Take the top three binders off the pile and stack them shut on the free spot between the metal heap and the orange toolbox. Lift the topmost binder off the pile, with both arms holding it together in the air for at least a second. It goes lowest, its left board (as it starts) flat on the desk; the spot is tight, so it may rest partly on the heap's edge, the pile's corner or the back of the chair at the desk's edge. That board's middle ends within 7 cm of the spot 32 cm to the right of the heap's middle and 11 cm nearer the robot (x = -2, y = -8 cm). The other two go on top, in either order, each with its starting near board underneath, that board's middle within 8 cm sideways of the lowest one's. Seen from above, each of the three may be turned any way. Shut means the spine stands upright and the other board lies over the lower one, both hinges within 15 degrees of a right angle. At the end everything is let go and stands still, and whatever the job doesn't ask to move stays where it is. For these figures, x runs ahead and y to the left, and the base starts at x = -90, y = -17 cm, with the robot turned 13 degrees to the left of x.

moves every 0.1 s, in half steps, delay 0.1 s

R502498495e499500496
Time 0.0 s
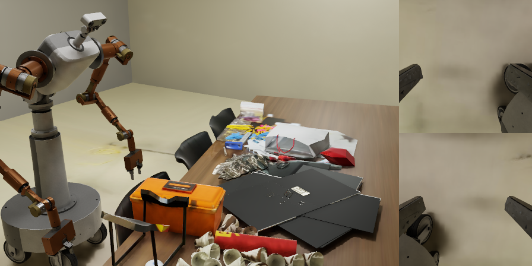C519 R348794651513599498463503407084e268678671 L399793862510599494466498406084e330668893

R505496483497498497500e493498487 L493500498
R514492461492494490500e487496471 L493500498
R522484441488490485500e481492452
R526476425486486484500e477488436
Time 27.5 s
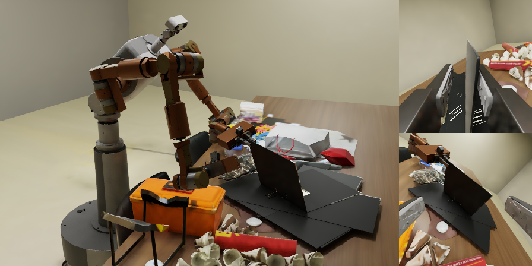C519 R527643579556517581576450458084e480551547 L557657663552499415420532450020e538671807

L518492511494500508500
L511506503
L507522496
L506526494
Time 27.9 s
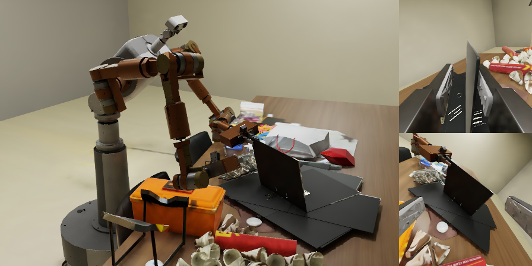C519 R527643579556517581576450458084e480551547 L561657665552499415418527449020e538671809

L507526496
L507524496502500499500
L506522494
L504520494
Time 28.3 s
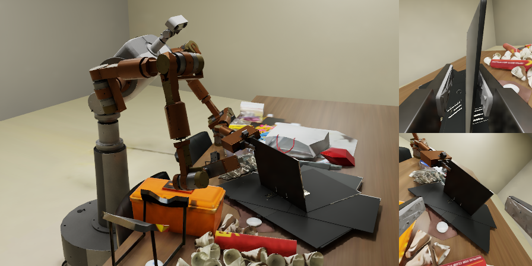C519 R527643579556517581576450458084e480551547 L562662664553499415418527449020e537672809

L503512497
L504510499
L503512497
L503514497
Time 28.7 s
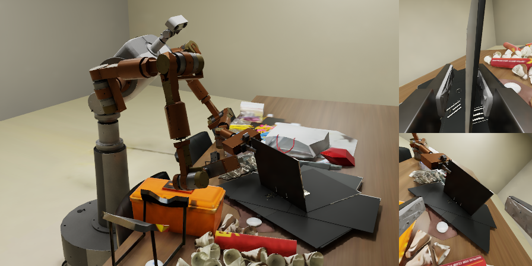C519 R527643579556517581576450458084e480551547 L563665663553499415418527449020e536672809

L503514497
L503512497
L503510497
L501508497501500497500
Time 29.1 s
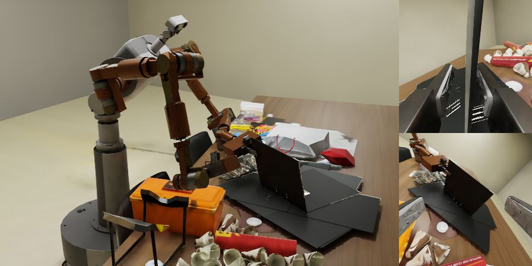C519 R527643579556517581576450458084e480551547 L564668663553499415418527449020e536673809

L502508499
L502508499
L501506497
L501506497
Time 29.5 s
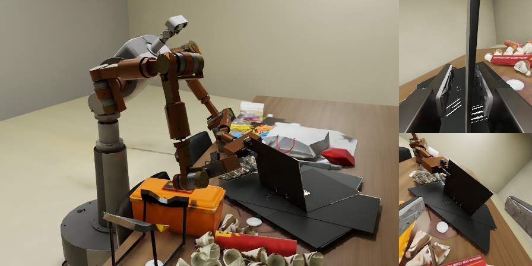C519 R527643579556517581576450458084e480551547 L565670662553499415419528449020e536673808

L502506499
L502506499
L502504499
L502504499
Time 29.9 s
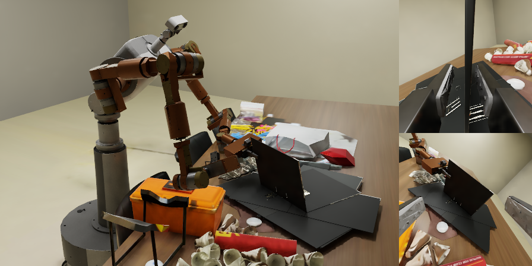C519 R527643579556517581576450458084e480551547 L565671662553499415419528449020e535673808

L501504497
L501504497
L502504499
L500504500
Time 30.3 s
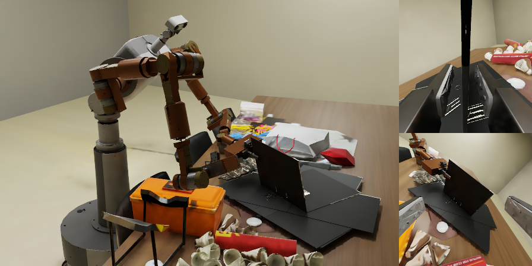C519 R527643579556517581576450458084e480551547 L565672662553499415419528449020e535673808

L500504500
L502504499
L501504497
L501504497
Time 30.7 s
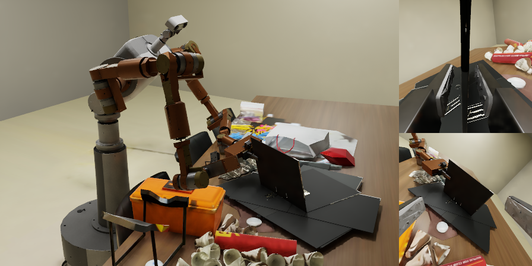C519 R527643579556517581576450458084e480551547 L566673662553499415419528449020e535673808

L500502500500500500480
L500500500500500500480
hold
hold
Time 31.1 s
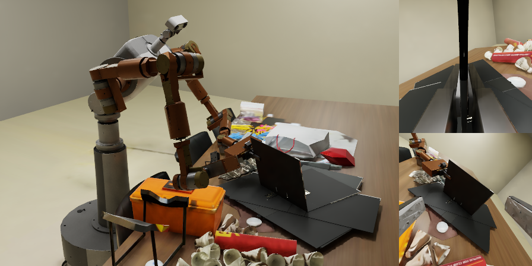C519 R527643579556517581576450458084e480551547 L566674661553499415419528449002e535673808

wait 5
L500490506499504503499
L502478512499506503499
L502476514499506503499
L502480512499506503499
